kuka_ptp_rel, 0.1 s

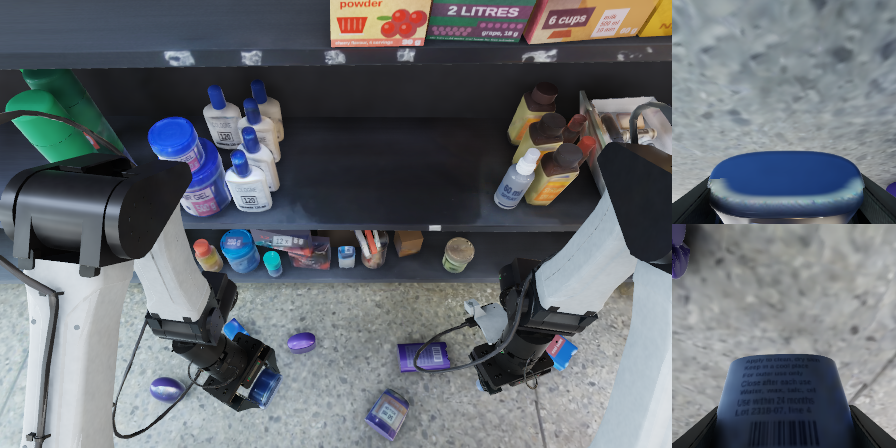R joints -8 135 40 -3 5 -26, 206 -274 -171, -15 -7 -99, 32 -95 2, 58. L joints -7 145 42 4 28 -67, 195 127 -192, -19 -44 -88, 88 -46 4, 58. Camera 54 4 554, 53 0 -85, 0 -100 0

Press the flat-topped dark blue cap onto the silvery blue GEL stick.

R: PTP_REL {A1 2.00, A2 -2.89, A3 -2.16, A4 0.17, A5 -0.68, A6 0.37}
R: GRIP(16.2)
L: PTP_REL {A1 0.58, A2 -0.13, A3 0.56, A4 -2.41, A5 2.01, A6 1.52}
L: GRIP(16.9)
